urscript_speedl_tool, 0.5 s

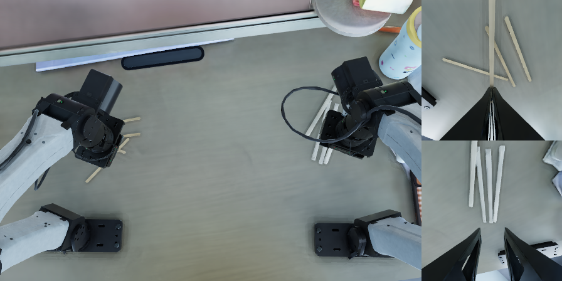R 250 782 192, -2 100 -1, 94 2 -34, 40. L -232 802 192, 2 100 4, 35 -4 93, 5. Camera 856, -2 97 25, 100 2 0

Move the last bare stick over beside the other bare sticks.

speedl(in_tool([0.000, 0.000, 0.000, 0.00, 0.00, 0.00]), a=5) # right
rq_move(152) # right
speedl(in_tool([0.081, -0.038, 0.061, 0.06, 0.01, -0.27]), a=5) # left
rq_move(255) # left
